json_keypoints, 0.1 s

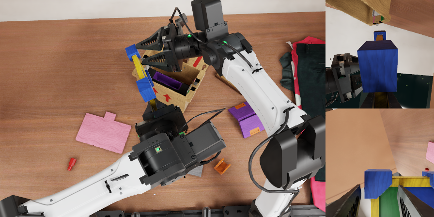R 401 65 301, 6 95 -31, -34 -27 -90, 46. L 265 44 303, 88 22 -43, -32 93 -18, 12. Camera 24 31 896, 36 -1 -93, -4 -100 0
{"right": {"points": [393.3, -48.7, 338.4, 412.0, 74.1, 330.9, 389.5, 56.1, 271.3]}, "left": {"points": [159.7, 18.0, 355.1, 259.6, 59.0, 300.5, 269.9, 29.5, 306.4]}}

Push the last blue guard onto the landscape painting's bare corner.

{"right": {"points": [398.0, -53.9, 334.9, 423.1, 67.2, 322.6, 401.2, 48.5, 264.5]}, "left": {"points": [155.2, 15.3, 354.6, 257.4, 47.8, 299.7, 263.4, 29.1, 303.4]}}
